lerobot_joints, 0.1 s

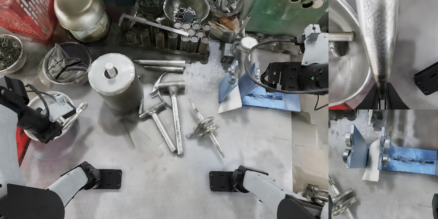R joints -12 77 97 -84 -7 -11, 274 -303 306, 46 2 -89, 1 -100 -2, 98. L joints 32 74 59 -78 -3 69, 154 369 131, -7 1 -100, -60 -80 3, 9. Camera 53 -2 730, 30 2 -95, 2 -100 -1
{"right_j1.pos": -12.4, "right_j2.pos": 76.5, "right_j3.pos": 97.1, "right_j4.pos": -83.8, "right_j5.pos": -7.0, "right_j6.pos": -10.8, "right_grip.pos": 100, "left_j1.pos": 31.9, "left_j2.pos": 73.8, "left_j3.pos": 59.2, "left_j4.pos": -78.4, "left_j5.pos": -2.6, "left_j6.pos": 68.9, "left_grip.pos": 9}

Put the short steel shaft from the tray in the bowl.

{"right_j1.pos": -12.4, "right_j2.pos": 76.5, "right_j3.pos": 97.1, "right_j4.pos": -83.8, "right_j5.pos": -7.0, "right_j6.pos": -10.8, "right_grip.pos": 100, "left_j1.pos": 43.4, "left_j2.pos": 79.4, "left_j3.pos": 65.4, "left_j4.pos": -76.1, "left_j5.pos": 0.1, "left_j6.pos": 58.1, "left_grip.pos": 0}
